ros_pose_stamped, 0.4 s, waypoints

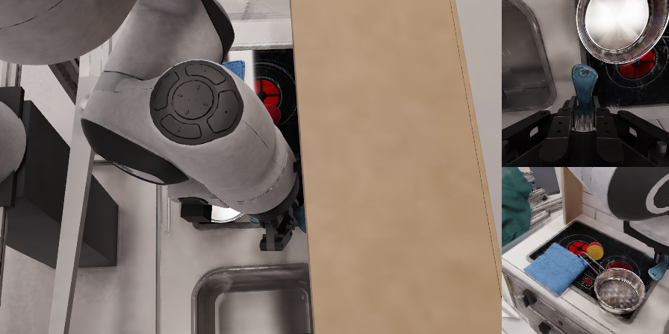R 416 -111 77, 27 -3 -96, 10 100 0, 18. Camera 362 -293 803, 1 32 -95, 100 -4 0
pose: {position: {x: 0.4159, y: -0.1110, z: 0.0765}, orientation: {x: 0.047, y: 0.989, z: -0.008, w: 0.137}}
gripper: {position: 0.0179}

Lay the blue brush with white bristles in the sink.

pose: {position: {x: 0.3853, y: -0.2106, z: 0.0513}, orientation: {x: 0.019, y: 0.995, z: -0.013, w: 0.099}}
gripper: {position: 0.0000}
